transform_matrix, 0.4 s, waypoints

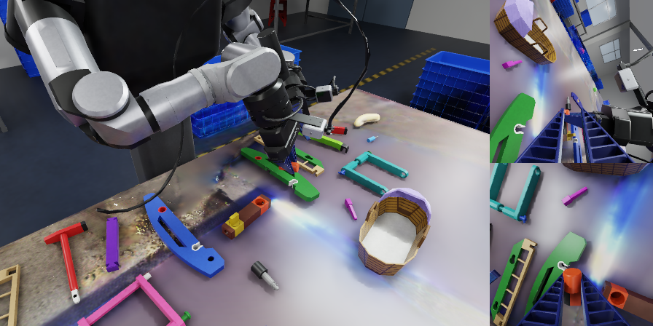R 359 136 107, 25 38 -89, 44 -86 -24, 23. L 330 210 160, 87 -46 -18, -4 -42 90, 25. Camera 720 -321 550, -61 51 -60, 64 77 0
right matrix: 0.861 0.443 0.249 0.359 0.335 -0.864 0.376 0.136 0.382 -0.240 -0.893 0.107; gripper: 0.023
left matrix: 0.488 -0.037 0.872 0.330 0.783 -0.424 -0.456 0.210 0.387 0.905 -0.178 0.160; gripper: 0.025

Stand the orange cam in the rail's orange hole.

right matrix: 0.964 0.059 0.258 0.414 -0.019 -0.958 0.287 0.158 0.264 -0.282 -0.922 0.136; gripper: 0.000
left matrix: 0.453 -0.004 0.891 0.342 0.854 -0.286 -0.435 0.181 0.257 0.958 -0.126 0.142; gripper: 0.024
